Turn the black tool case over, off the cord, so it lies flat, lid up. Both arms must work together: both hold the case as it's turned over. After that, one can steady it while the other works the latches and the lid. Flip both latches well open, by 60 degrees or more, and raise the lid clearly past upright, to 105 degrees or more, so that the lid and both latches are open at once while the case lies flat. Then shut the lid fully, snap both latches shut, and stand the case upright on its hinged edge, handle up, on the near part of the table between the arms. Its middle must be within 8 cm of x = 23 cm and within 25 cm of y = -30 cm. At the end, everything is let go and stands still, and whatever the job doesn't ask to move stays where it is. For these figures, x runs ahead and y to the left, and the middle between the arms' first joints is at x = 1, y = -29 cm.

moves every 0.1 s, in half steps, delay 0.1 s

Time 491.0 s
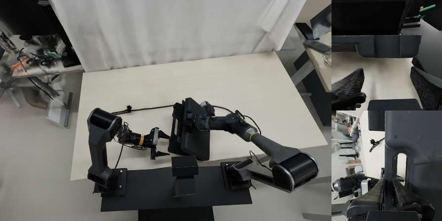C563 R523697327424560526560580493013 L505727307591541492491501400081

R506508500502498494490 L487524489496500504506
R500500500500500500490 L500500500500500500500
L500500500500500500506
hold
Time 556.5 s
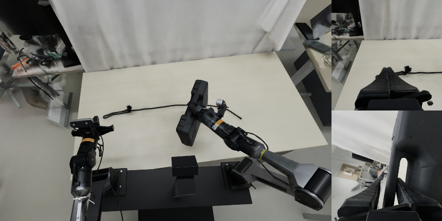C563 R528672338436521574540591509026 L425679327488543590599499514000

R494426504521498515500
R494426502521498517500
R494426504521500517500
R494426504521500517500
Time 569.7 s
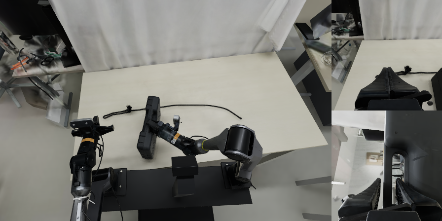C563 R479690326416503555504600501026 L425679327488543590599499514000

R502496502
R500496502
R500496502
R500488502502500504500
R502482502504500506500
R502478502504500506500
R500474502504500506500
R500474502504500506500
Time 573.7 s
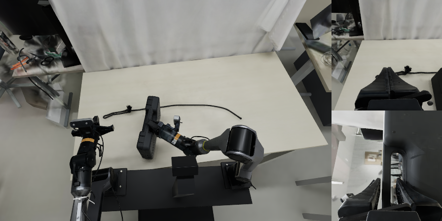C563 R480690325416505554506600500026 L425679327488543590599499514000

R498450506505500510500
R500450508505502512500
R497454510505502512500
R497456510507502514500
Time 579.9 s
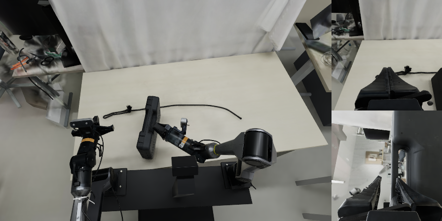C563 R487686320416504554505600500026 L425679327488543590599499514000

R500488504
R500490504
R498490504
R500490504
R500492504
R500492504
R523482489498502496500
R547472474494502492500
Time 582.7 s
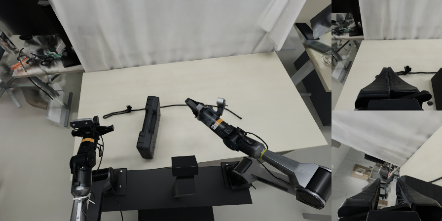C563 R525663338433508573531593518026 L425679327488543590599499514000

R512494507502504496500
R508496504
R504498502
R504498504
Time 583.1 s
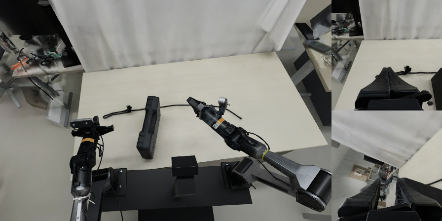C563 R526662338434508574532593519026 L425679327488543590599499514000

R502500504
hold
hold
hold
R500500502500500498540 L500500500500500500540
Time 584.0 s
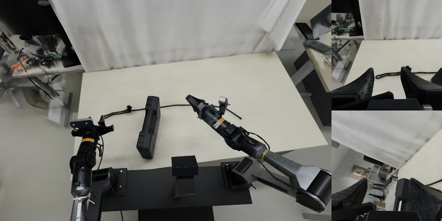C563 R527662339434508575533593519080 L425679327488543590599499514055

R500500500500500500511 L500500500500500500537
L500500500500500500521
L500500500500500500507
hold
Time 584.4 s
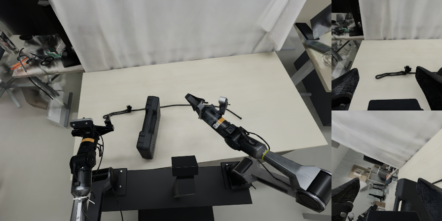C563 R527662339434508575533593519098 L425679327488543590599499514099

hold
hold
hold
hold
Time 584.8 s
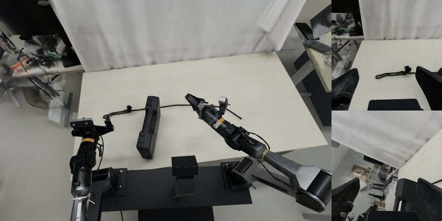C563 R527662339434508575533593519098 L425679327488543590599499514100

hold
hold
hold
hold
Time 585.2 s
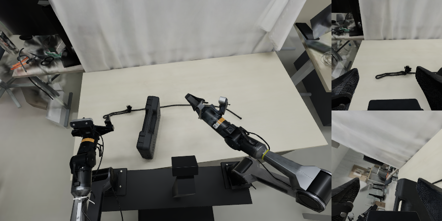C563 R527662339434508575533593519098 L425679327488543590599499514100

hold
hold
hold
hold
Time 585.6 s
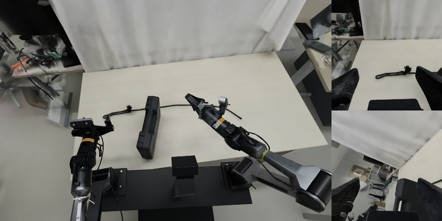C563 R527662339434508575533593519098 L425679327488543590599499514100

done
